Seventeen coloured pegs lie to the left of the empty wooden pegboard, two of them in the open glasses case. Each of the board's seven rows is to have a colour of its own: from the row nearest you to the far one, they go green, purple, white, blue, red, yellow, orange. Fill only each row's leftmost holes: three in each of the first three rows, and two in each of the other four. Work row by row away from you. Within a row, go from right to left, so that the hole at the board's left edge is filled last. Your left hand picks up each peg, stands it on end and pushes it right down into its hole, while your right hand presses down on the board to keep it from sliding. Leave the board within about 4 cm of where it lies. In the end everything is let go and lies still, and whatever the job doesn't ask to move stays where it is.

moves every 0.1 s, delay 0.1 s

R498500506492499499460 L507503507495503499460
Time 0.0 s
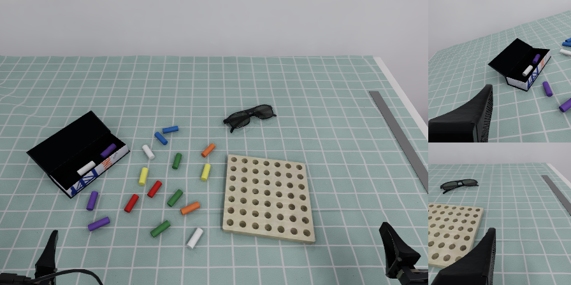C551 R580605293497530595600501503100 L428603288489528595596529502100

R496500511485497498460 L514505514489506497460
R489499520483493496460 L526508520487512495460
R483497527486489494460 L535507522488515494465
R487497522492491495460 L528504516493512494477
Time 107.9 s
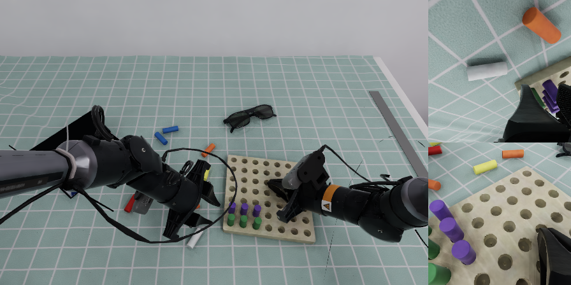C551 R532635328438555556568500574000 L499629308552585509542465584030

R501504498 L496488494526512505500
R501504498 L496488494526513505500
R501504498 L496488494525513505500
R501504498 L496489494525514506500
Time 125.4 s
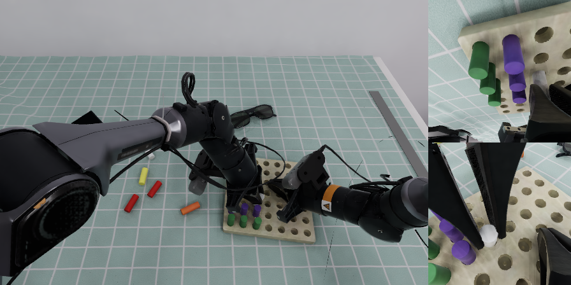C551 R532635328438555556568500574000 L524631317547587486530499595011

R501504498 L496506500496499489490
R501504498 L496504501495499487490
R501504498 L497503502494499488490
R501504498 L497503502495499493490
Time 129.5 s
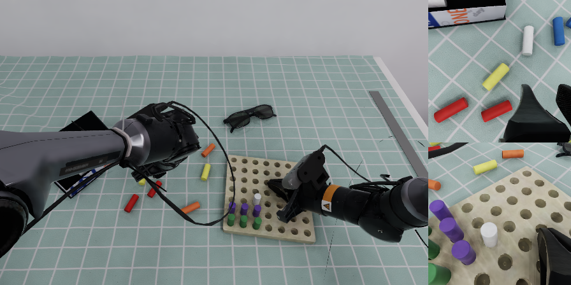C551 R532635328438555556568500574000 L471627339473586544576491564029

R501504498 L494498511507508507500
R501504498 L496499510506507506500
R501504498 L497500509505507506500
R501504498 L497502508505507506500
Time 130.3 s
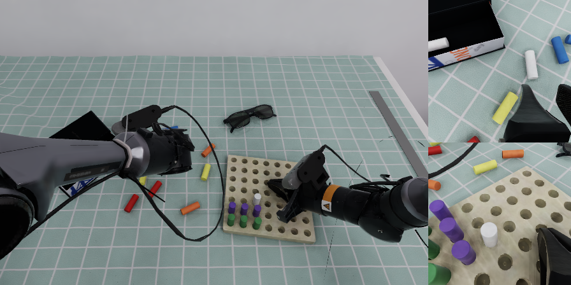C551 R532635328438555556568500574000 L466629342467577554585499553029

R501504498 L502501504502503501500
R501504498 L504500503
R501504498 L504500503
R501504498 L504500503
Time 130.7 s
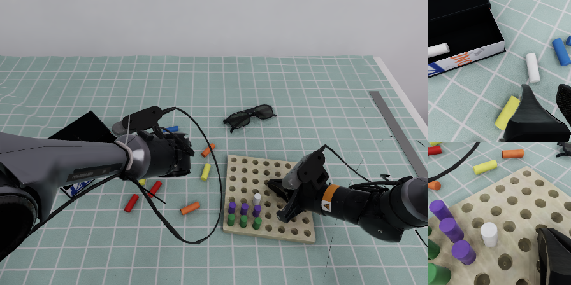C551 R532635328438555556568500574000 L466629343467577555585500552029

R501504498 L504500503
R501504498 L503500502
R501504498 L502500501
R501504498
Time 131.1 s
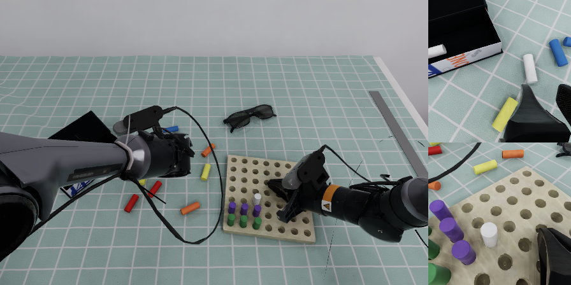C551 R532635328438555556568500574000 L466629344468576556586499551029

R501504498
R501504498
R501504498 L496507508500497500500
R501504498 L491513517500494501500
R501504498 L489518521500493501500
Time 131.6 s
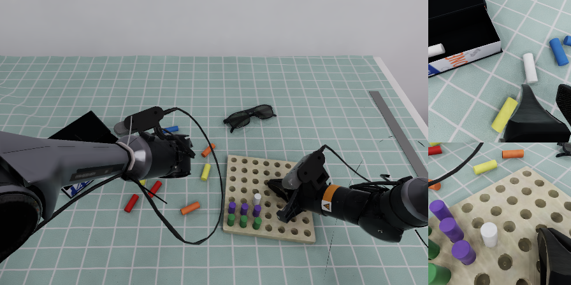C551 R532635328438555556568500574000 L466631345466576555585500552029

R501504498 L487517522500493501500
R501504498 L490515517499495501500
R501504498 L493513513499496501500
R501504498 L496506508
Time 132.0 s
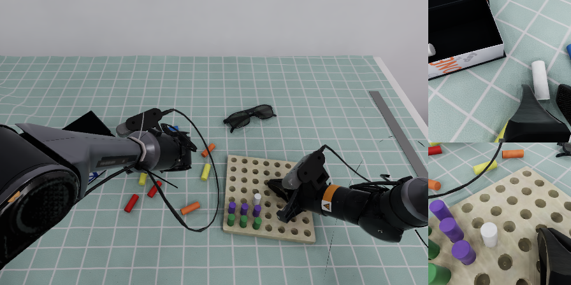C551 R532635328438555556568500574000 L463638350462577552582502557029

R501504498 L498500505
R501504498 L497500502
R501504498 L497499502
R501504498 L497500502500499500470
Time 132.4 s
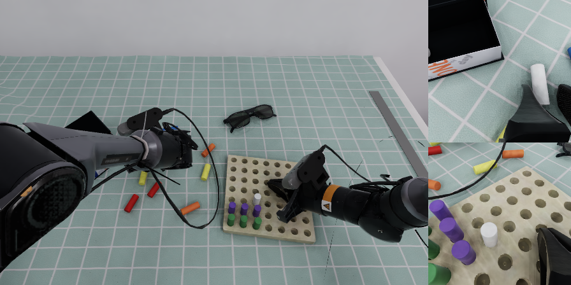C551 R532635328438555556568500574000 L463638350462577552582502557029

R501504498 L497500502500499500470
R501504498 L497499501500499500484
R501504498 L498500501500499500489
R501504498 L499500500500499500489
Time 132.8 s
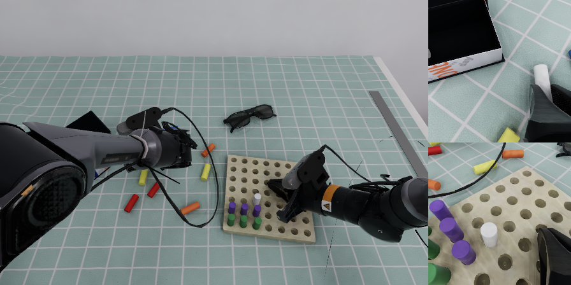C551 R532635328438555556568500574000 L462638351462576552582502558011

R501504498 L499500500500499500489
R501504498 L502492497500498497490
R501504498 L505484494500496494490
R501504498 L513480489498492489490
R501504498 L521477486497490484490
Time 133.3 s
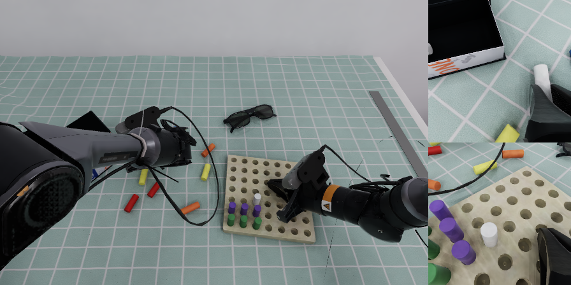C551 R532635328438555556568500574000 L463636349463579549579499561011

R501504498 L528478484495489481490
R501504498 L532480482493490480490
R501504498 L535482480492492480490
R501504498 L537483479491493480490
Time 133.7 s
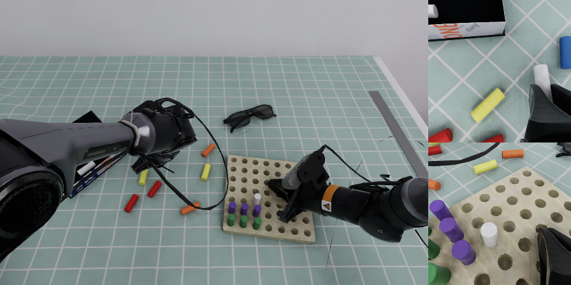C551 R532635328438555556568500574000 L471632345475589539568488572011

R501504498 L538483479491493479490
R501504498 L538483480491494479490
R501504498 L538483480490495479490
R501504498 L537483480490496479490
